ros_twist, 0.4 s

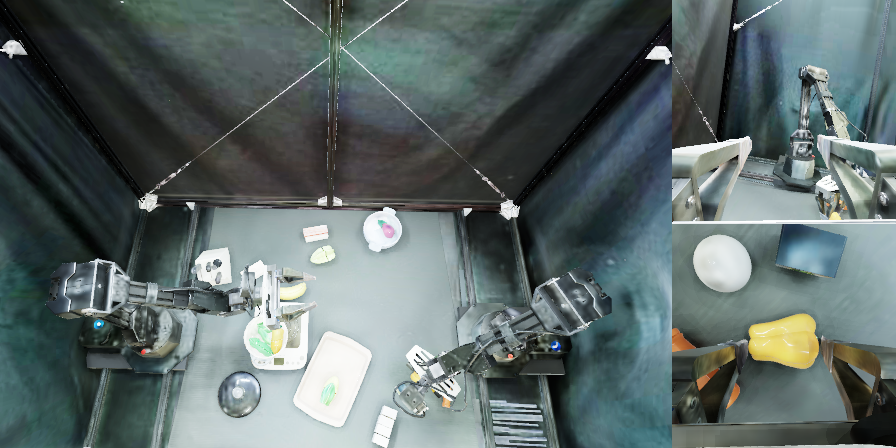R -99 -267 16, -5 7 -100, 72 69 2, 59. L 59 39 281, 10 -96 25, -99 -7 14, 60. Camera -218 4 1217, 43 -2 -90, 1 -100 3

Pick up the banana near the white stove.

right_twist: {linear: {x: -0.010, y: 0.021, z: 0.096}, angular: {x: 0.09, y: 0.04, z: 0.00}}
right_gripper: {position: 0.060}
left_twist: {linear: {x: 0.000, y: 0.000, z: 0.000}, angular: {x: 0.00, y: 0.00, z: 0.00}}
left_gripper: {position: 0.060}
